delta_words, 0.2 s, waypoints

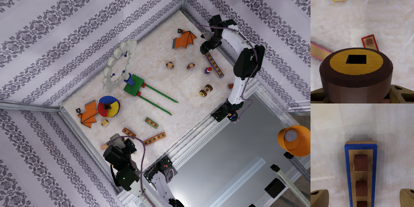R 356 906 475, -1 100 0, 87 0 50, 66. L -181 771 -137, -27 90 33, 79 1 61, 42. Camera 950, -1 99 11, 100 1 0

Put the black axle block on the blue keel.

R left 1 down 18 near 5 tipnear 1 close 1 L right 0 tipaway 0 close 42
